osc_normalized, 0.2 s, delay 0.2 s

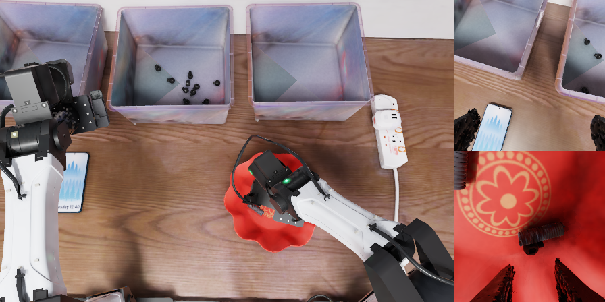R 255 -122 44, 18 -23 -96, 95 -21 23, 32. L 390 345 250, 62 15 -77, 23 -97 0, 89. Camera 57 45 914, 35 0 -94, 2 -100 1

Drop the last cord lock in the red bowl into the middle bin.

[0.001, 0.001, -0.018, -0.002, 0.009, 0.006, 0.28, 0.000, 0.000, 0.000, 0.000, 0.000, 0.000, -1.00]
